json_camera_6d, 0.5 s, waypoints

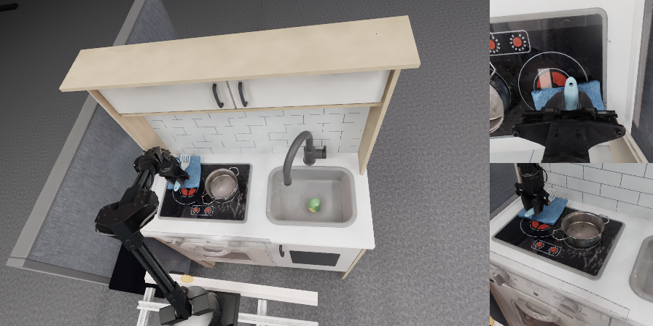R -207 54 872, 19 49 85, -96 -8 26, 19. Camera 764, -19 -49 -85
{"arm": {"position": [-0.207, 0.054, 0.872], "rotation": [-0.194, 0.868, -0.457, -0.963, -0.079, 0.259], "gripper": 0.019}}

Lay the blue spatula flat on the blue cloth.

{"arm": {"position": [-0.208, 0.058, 0.881], "rotation": [-0.186, 0.868, -0.461, -0.965, -0.074, 0.251], "gripper": 0.011}}
